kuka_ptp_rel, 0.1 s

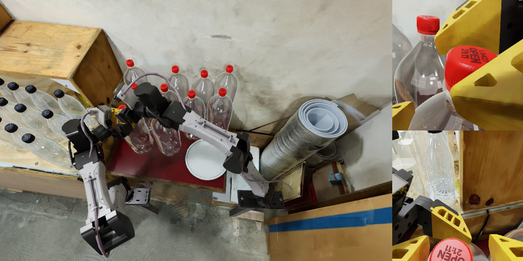R joints 64 130 138 -28 -7 -3, 265 280 343, 30 89 -33, 95 -31 1, 49. L joints 30 41 34 -6 66 4, 258 283 295, 80 -60 -9, -58 -80 14, 72. Camera -145 -4 913, 49 0 -87, 2 -100 1

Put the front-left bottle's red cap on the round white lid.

R: PTP_REL {A1 0.36, A2 0.22, A3 0.59, A4 -0.59, A5 1.12, A6 0.45}
R: GRIP(46.2)
L: PTP_REL {A1 0.17, A2 0.01, A3 0.03, A4 -0.11, A5 0.16, A6 0.11}
L: GRIP(69.4)
